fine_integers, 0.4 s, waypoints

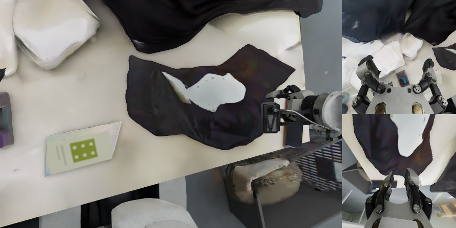R 298 -321 123, 6 10 -99, 99 13 8, 29. L 358 343 270, 79 -23 -57, -27 -96 0, 120. Camera 306 189 705, -6 -35 -93, 2 -94 35
29814,-32112,12312,-20548,-23478,-1787,2941,35806,34331,26966,26461,-3671,13910,12020

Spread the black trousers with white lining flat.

27915,-30682,17198,-21045,-23022,-3065,2992,35806,34331,26966,26461,-3671,13910,12020
